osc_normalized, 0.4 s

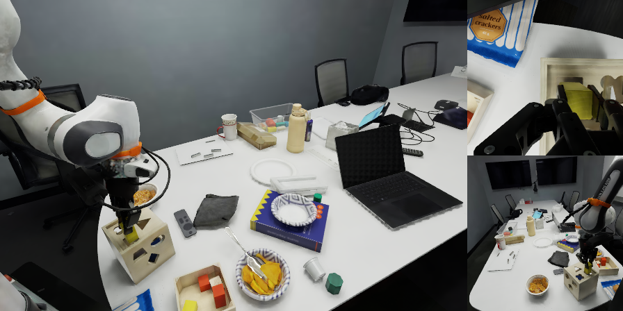R 278 52 181, -23 7 -97, 32 95 0, 28. Camera 23 -414 649, 77 38 -52, 42 -91 -5

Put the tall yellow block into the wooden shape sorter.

[-0.008, 0.007, -0.057, -0.001, 0.000, -0.009, 1.00]
